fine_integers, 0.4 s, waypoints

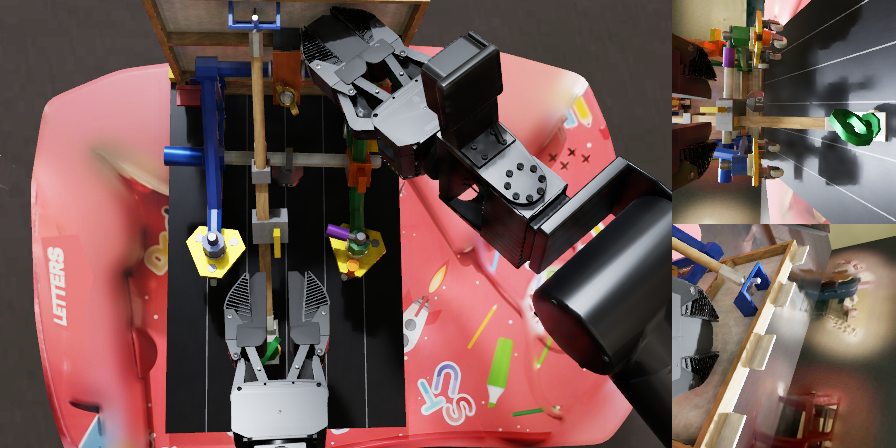R 565 -37 233, 73 57 -37, 61 -79 -1, 0. L 341 7 154, 88 2 -48, -2 100 -1, 21. Camera 301 7 858, 14 -8 -99, -1 -100 8
56511,-3652,23292,-22147,-7427,-14858,0,34066,738,15422,-274,20732,63,2140

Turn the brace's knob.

57007,-3987,23502,-22176,-7367,-14968,0,34823,653,15896,-271,21013,53,2258
